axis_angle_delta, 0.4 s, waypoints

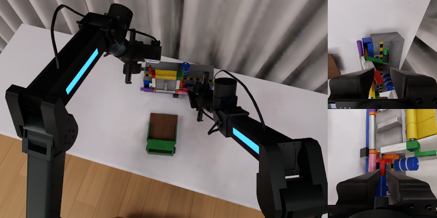R 522 -13 81, 57 57 -59, 69 6 72, 10. L 544 159 153, 27 -31 -91, 96 12 25, 27. Camera 149 6 763, 38 7 -92, 20 -98 0

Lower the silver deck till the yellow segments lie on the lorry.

right position: 0.0 -0.2 -0.2; rotation: -0.09 0.60 -0.80 0.5; gripper: 0.0
left position: 0.0 -0.5 -1.3; rotation: -0.38 0.92 0.03 1.3; gripper: 2.8
